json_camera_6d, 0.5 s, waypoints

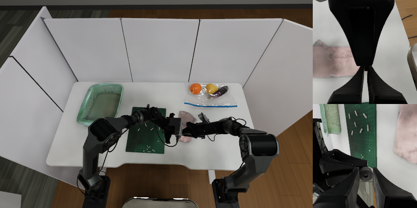R 145 151 939, -78 24 58, 61 51 61, 21. L 116 156 949, 64 50 59, -20 84 -50, 5. Camera 993, -2 -54 -84
{"right": {"position": [0.145, 0.151, 0.939], "rotation": [0.146, -0.827, 0.543, 0.606, 0.508, 0.611], "gripper": 0.021}, "left": {"position": [0.116, 0.156, 0.949], "rotation": [0.747, -0.204, -0.633, -0.197, 0.842, -0.503], "gripper": 0.005}}

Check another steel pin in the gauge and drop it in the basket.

{"right": {"position": [0.146, 0.152, 0.939], "rotation": [0.147, -0.827, 0.542, 0.608, 0.508, 0.610], "gripper": 0.000}, "left": {"position": [-0.051, 0.111, 0.980], "rotation": [0.863, -0.455, -0.219, 0.258, 0.770, -0.583], "gripper": 0.000}}
